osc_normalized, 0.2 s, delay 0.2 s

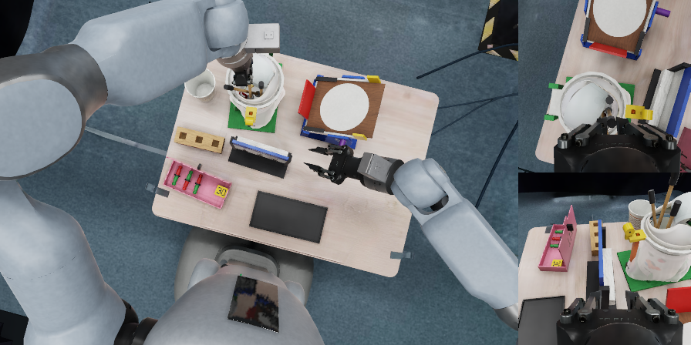R 384 -67 221, 7 67 -74, 100 -9 1, 34. L 519 124 297, 4 -13 -99, -97 -26 -1, 14. Camera 273 36 1138, 4 1 -100, 26 -97 0

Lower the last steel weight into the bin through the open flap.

[0.000, 0.000, 0.000, 0.000, 0.000, 0.000, 0.34, 0.004, -0.001, -0.053, 0.000, 0.000, 0.000, 1.00]
